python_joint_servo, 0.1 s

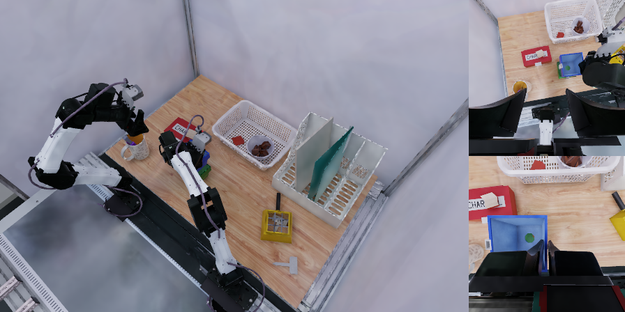R joints 67 118 111 -64 42 63, 256 76 176, 70 -3 -71, -5 -100 0, 8. L joints -11 52 93 -78 -1 0, 175 273 366, 78 -14 -61, -17 -98 0, 83. Camera -169 -454 1235, 43 35 -84, 63 -78 0
right.servo_j([1.173, 2.057, 1.937, -1.122, 0.733, 1.105])
right.gripper.move(0.008)
left.servo_j([-0.189, 0.899, 1.624, -1.364, -0.010, -0.007])
left.gripper.move(0.083)

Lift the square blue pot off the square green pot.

right.servo_j([1.173, 2.057, 1.937, -1.122, 0.736, 1.105])
right.gripper.move(0.000)
left.servo_j([-0.189, 0.901, 1.615, -1.357, -0.013, -0.017])
